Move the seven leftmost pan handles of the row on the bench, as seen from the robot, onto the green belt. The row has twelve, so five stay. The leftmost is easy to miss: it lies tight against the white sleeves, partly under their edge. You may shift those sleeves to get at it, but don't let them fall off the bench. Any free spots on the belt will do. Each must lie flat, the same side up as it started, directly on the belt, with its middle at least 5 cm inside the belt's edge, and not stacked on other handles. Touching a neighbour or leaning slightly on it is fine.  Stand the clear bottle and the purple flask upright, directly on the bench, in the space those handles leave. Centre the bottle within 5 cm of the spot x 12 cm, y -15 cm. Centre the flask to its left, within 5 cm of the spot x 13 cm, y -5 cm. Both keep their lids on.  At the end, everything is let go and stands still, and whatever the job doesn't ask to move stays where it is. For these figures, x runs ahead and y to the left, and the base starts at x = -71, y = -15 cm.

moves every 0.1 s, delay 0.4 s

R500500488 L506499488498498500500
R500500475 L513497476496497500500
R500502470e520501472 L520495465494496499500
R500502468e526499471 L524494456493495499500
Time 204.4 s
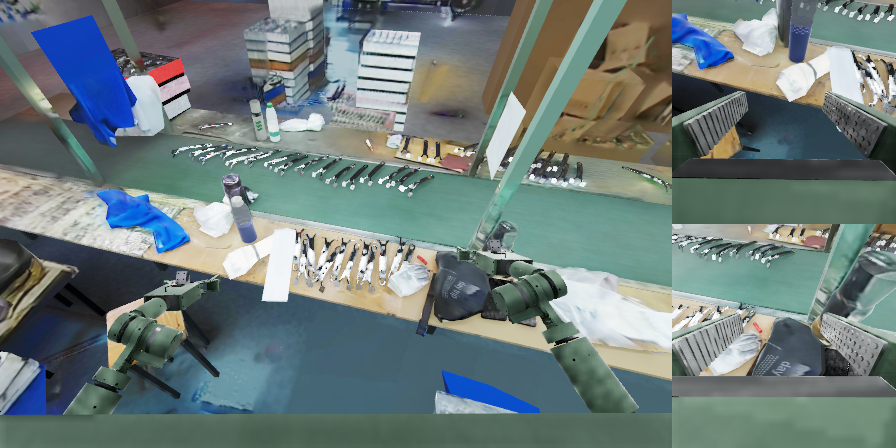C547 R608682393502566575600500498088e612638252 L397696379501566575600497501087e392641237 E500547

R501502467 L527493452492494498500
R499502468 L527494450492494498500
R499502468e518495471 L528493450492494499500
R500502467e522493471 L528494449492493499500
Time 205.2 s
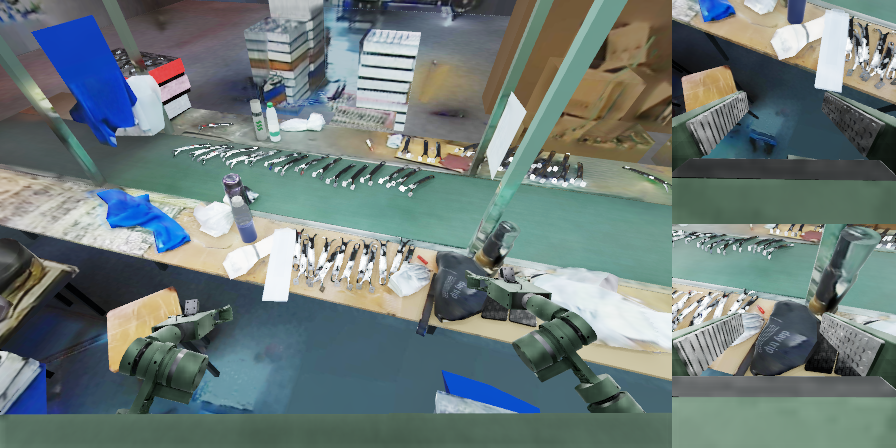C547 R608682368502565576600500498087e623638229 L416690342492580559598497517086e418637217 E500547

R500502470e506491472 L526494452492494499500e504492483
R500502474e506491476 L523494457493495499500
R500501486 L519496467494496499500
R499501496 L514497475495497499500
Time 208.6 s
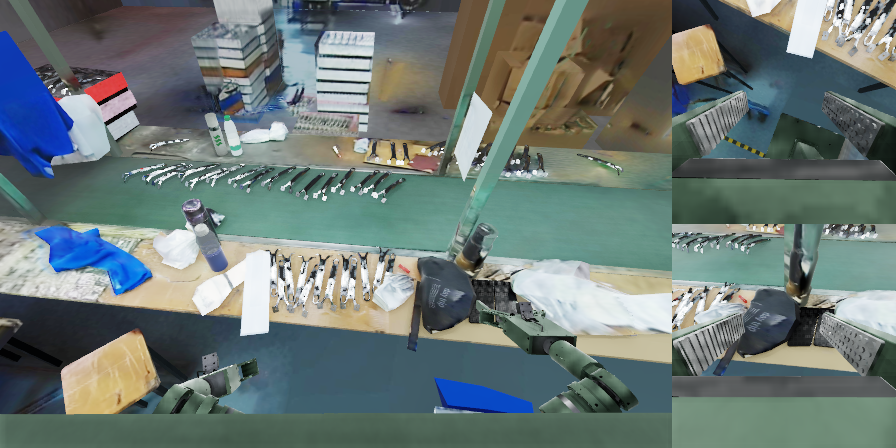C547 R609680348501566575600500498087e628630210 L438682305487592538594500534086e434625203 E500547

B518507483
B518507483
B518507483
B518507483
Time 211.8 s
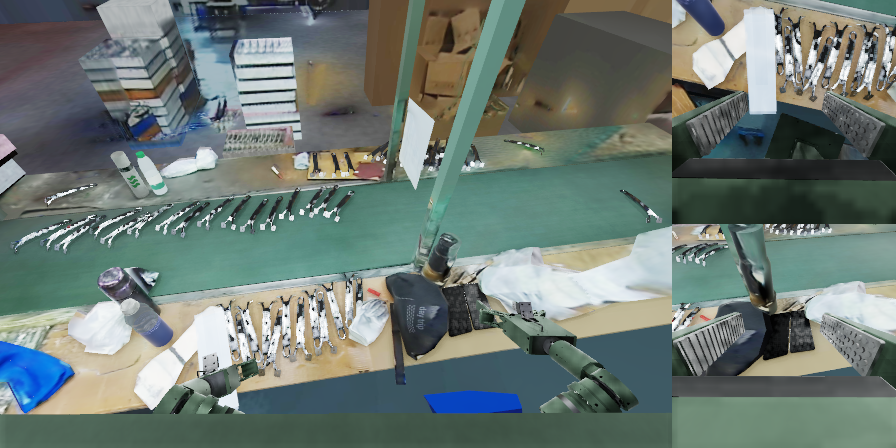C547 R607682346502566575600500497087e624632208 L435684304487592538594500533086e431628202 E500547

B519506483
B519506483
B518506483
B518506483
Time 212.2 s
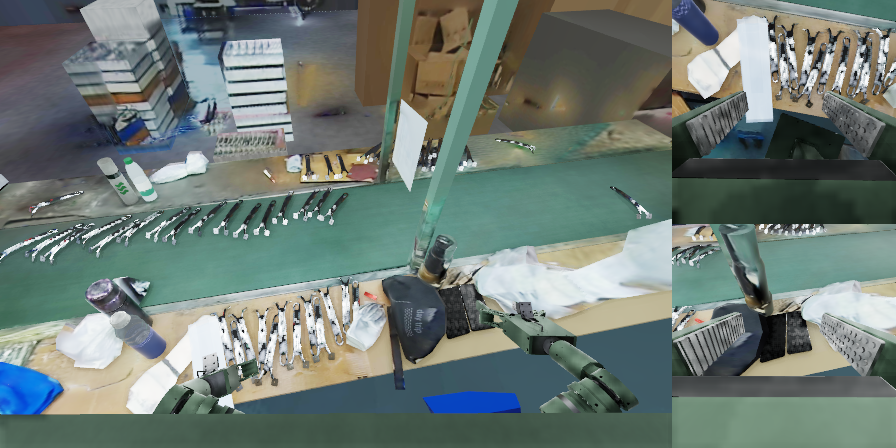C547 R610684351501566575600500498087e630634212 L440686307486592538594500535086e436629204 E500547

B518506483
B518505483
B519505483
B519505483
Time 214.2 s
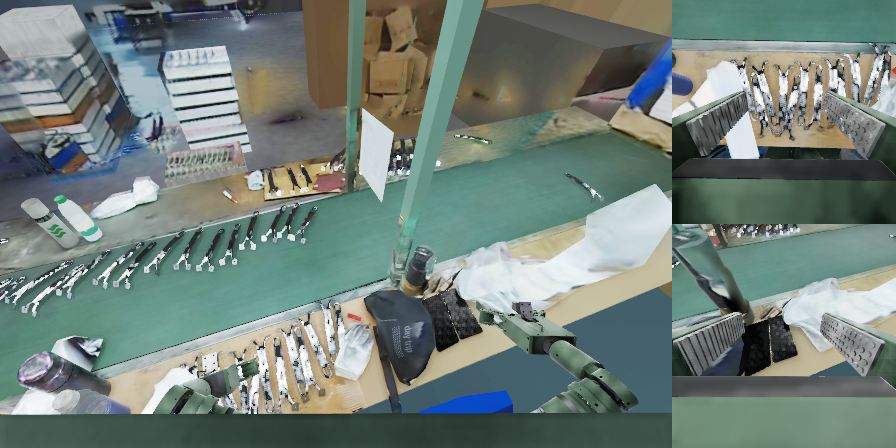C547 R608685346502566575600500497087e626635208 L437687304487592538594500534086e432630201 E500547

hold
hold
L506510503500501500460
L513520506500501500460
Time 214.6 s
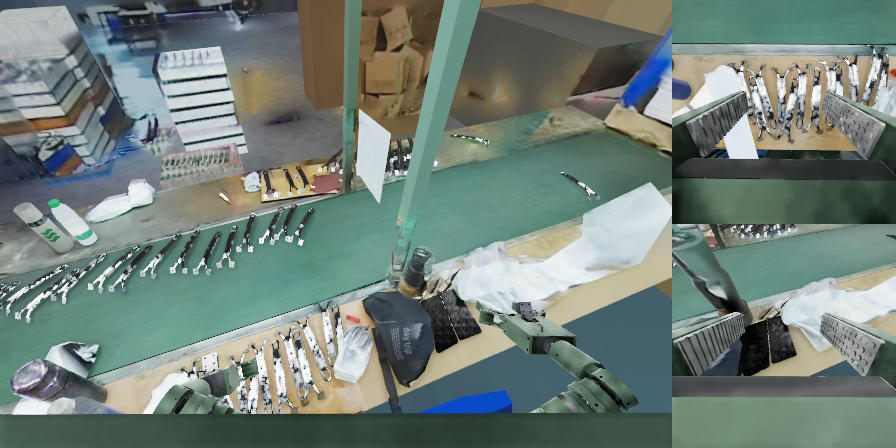C547 R608685346502566575600500498087e626635208 L437687303487592538594500534086e433630201 E500547

L519530508500501500460
L524537511499502500479e491511515
L526540512e490514522
L527542514500502501505
L524539512499503500500
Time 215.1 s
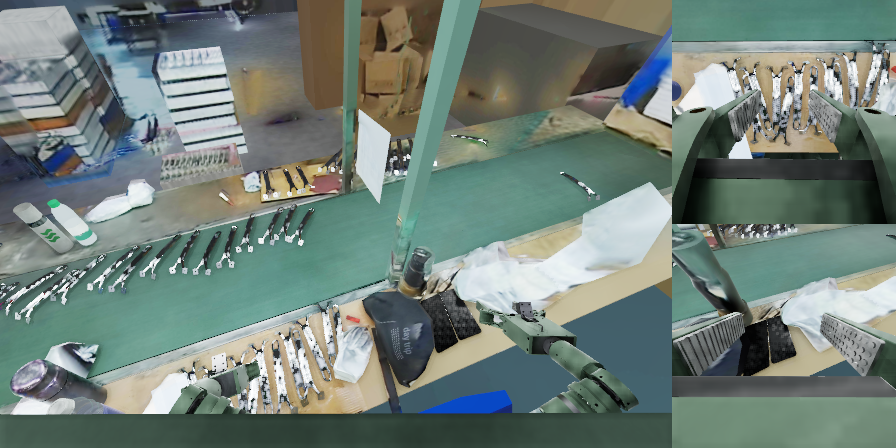C547 R608685346502566575600500498087e626635208 L442695305487591538595499533039e432632203 E500547

L522535511
L517527509500501500500e494508521
L513520507e491509519
L506509505
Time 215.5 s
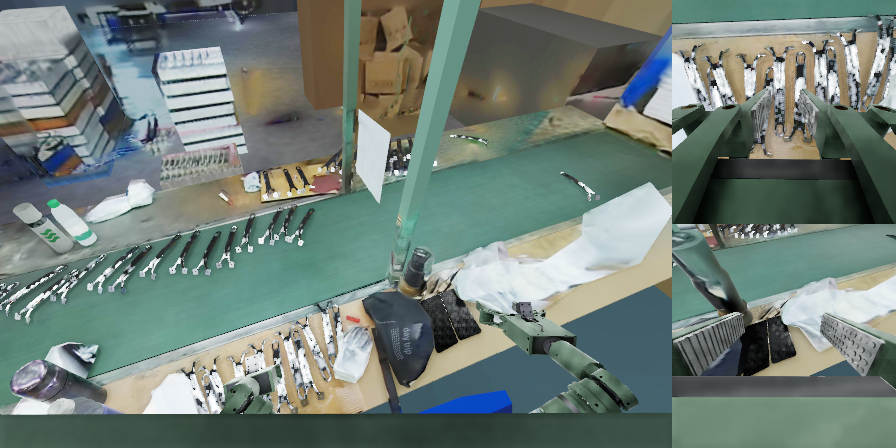C547 R608685346502566575600500498087e626635208 L453711310488592537595500530036e430635210 E500547

L501502502
hold
hold
L498507502501500500500
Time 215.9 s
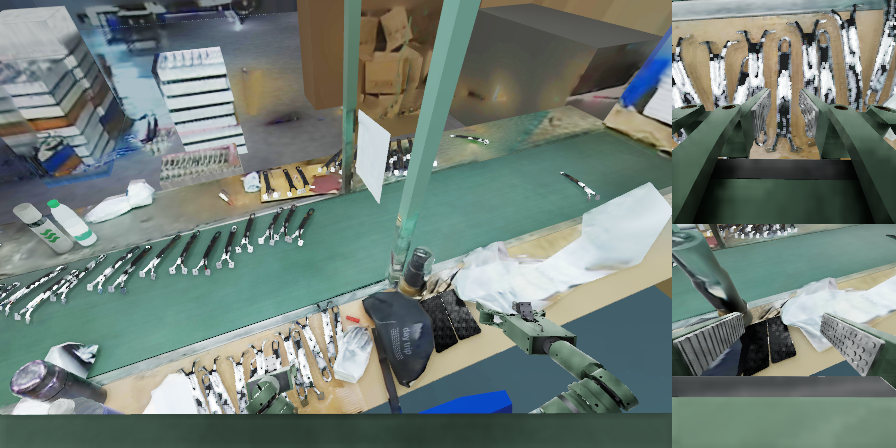C547 R608685346502566575600500498087e626635208 L460721313489592537596500528036e429638217 E500547

L497515504502500501500
L497519503
L498519503
L498515502e490505507
L499512500e490505506
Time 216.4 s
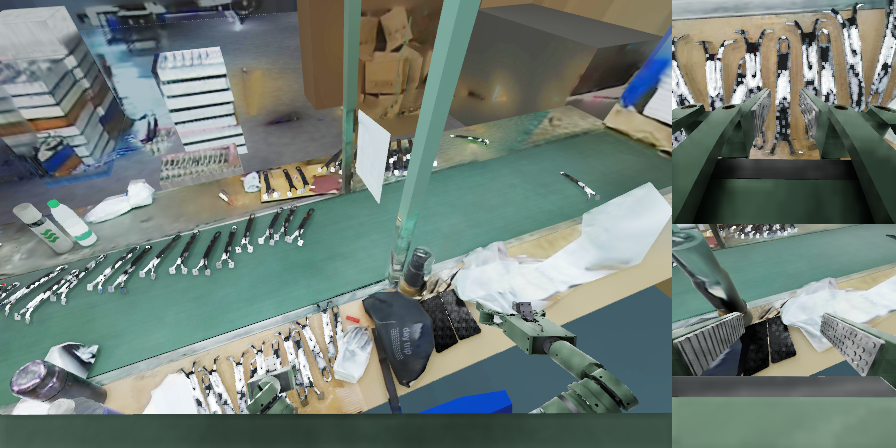C547 R608685346502566575600500498087e626635208 L459724314489592538596500528036e428638218 E500547

L499506501
hold
hold
hold
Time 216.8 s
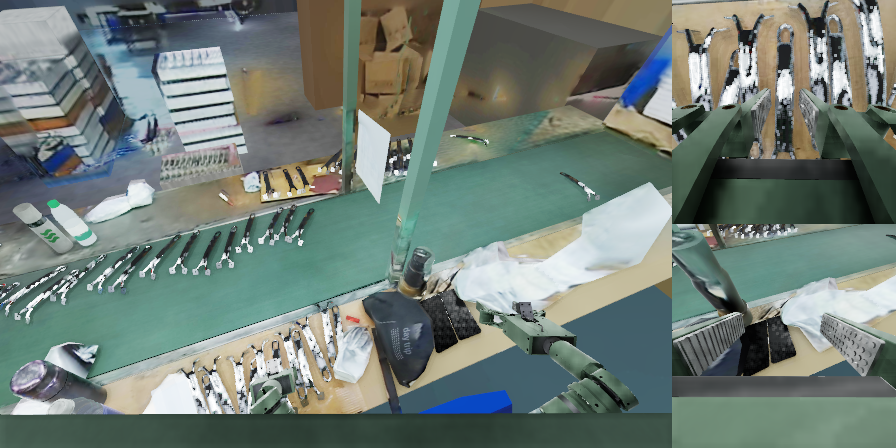C547 R608685346502566575600500498087e626635208 L459731315488591539596500528036e425640221 E500547

L500500500501501500464
L500500500501501500464
L500500499500500500475
L500500499500500500475
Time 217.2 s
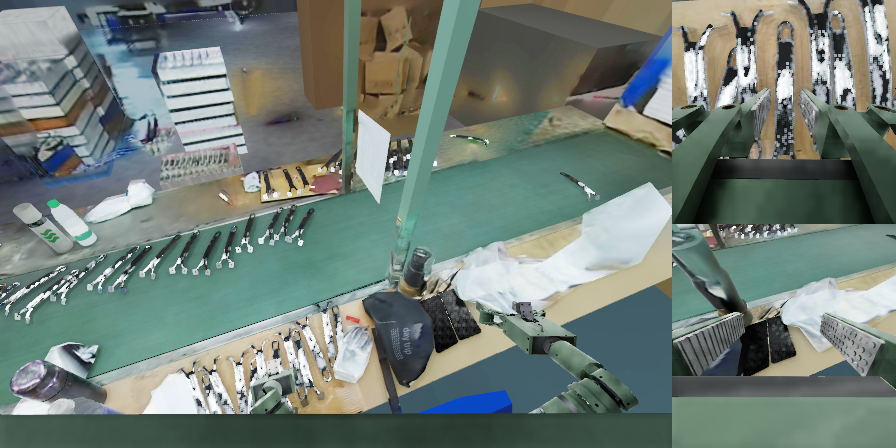C547 R608685346502566575600500498087e626635208 L459732315488591539596500528036e424640222 E500547

L500500500500500500475
L500493500
L500487500
L500476502
L499465504
L489472524
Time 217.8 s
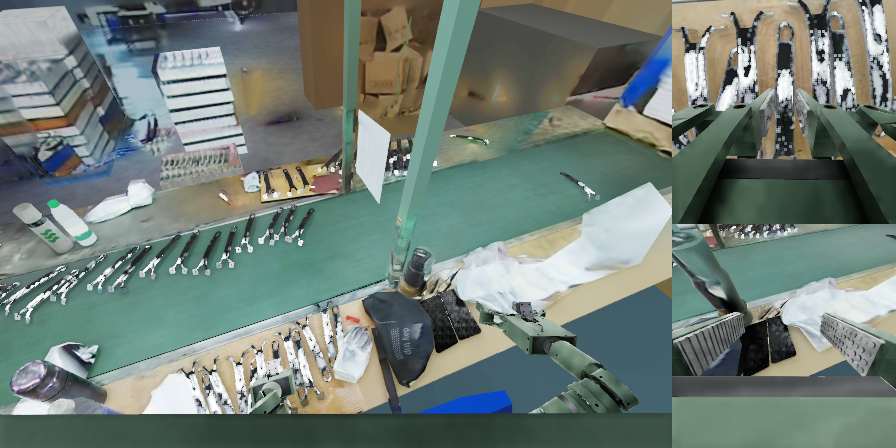C547 R608685346502566575600500498087e626635208 L458730315489591540596500528026e424640221 E500547

L478482543
L473489552500498500490
L473495553500497500490
L473497553e488503545
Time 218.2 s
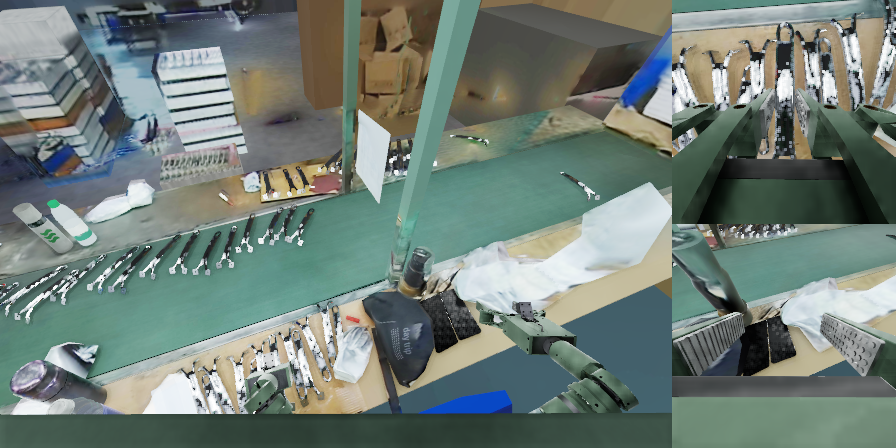C547 R608685346502566575600500498087e626635208 L456719319489591539596500527026e426640223 E500547

L472498553501499500490e485501546
L471498554501498500490
L472499554
L471499554501498500490
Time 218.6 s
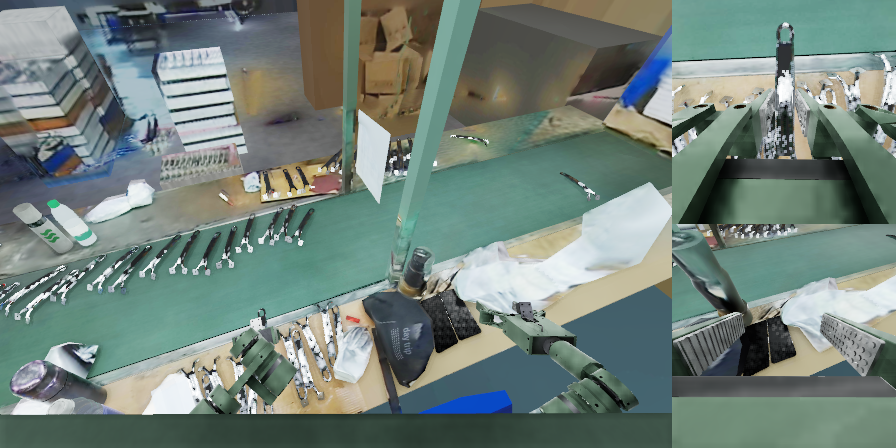C547 R608685346502566575600500498087e626635208 L445717341488592538595500530026e424640239 E500547

L472500552
L472505552500499501490
L473511550
L480521535
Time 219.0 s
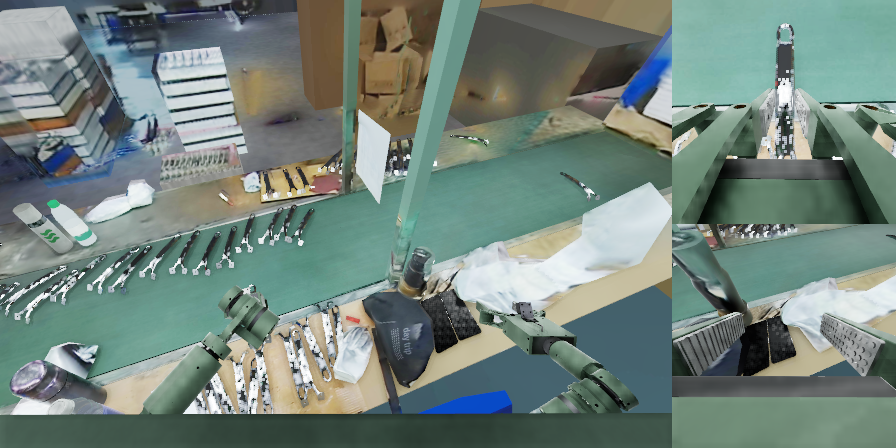C547 R608685346502566575600500498087e626635208 L434717361487591539595500532025e419639257 E500547

L487528521
L494522508
L498514502
L500508500
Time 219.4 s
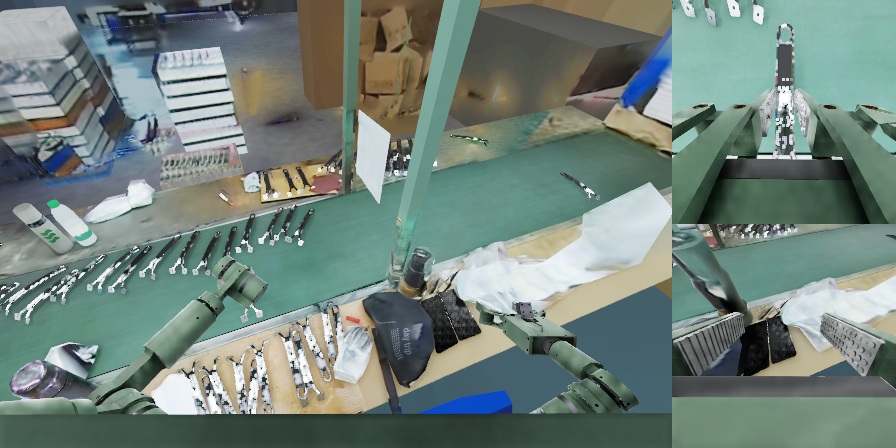C547 R608685346502566575600500498087e626635208 L423722382487591539594500533025e414632276 E500547

hold
hold
hold
L500500501500499500514
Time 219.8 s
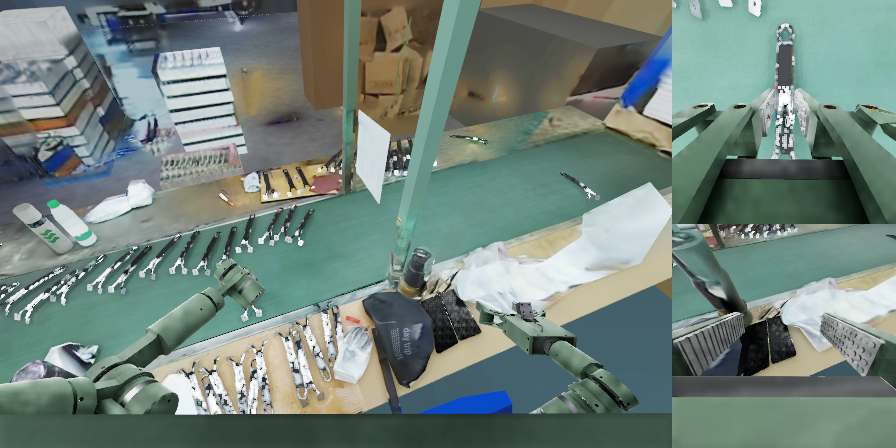C547 R608685346502566575600500498087e626635208 L421731385486591538594500533025e413628282 E500547

L500500501500499500513
L500500500500500500512
L500500499500500500506
hold
hold
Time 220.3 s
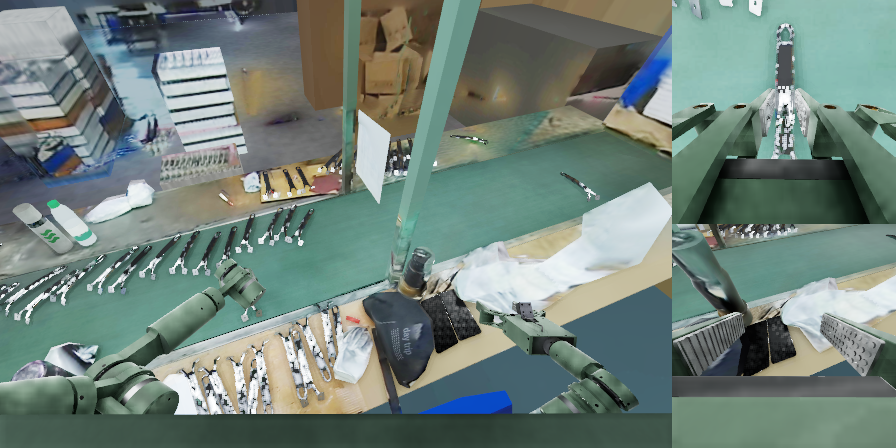C547 R608685346502566575600500498087e626635208 L421730385486591538594500534029e413627283 E500547

hold
L500487500
L500473500
L503474480
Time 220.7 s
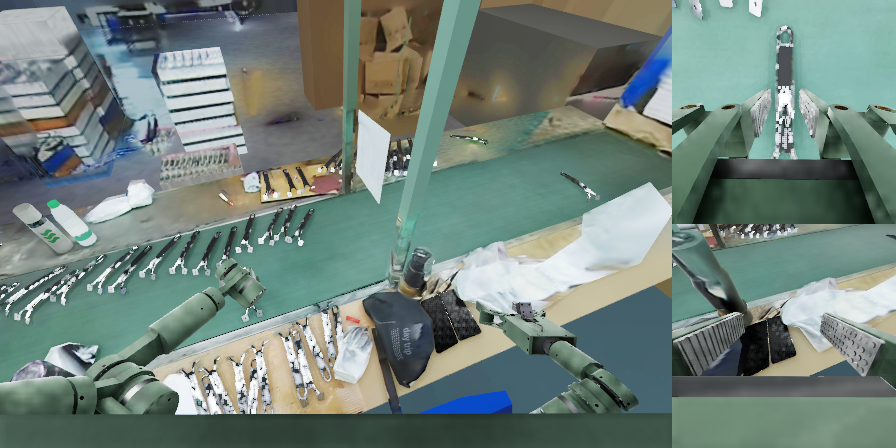C547 R608685346502566575600500498087e626635208 L421730385486591539594500534036e413628282 E500547

L505477460502500500500
L506491447505500501500
L506499441508500502500
L506506437506500503500
L506508437505500502500
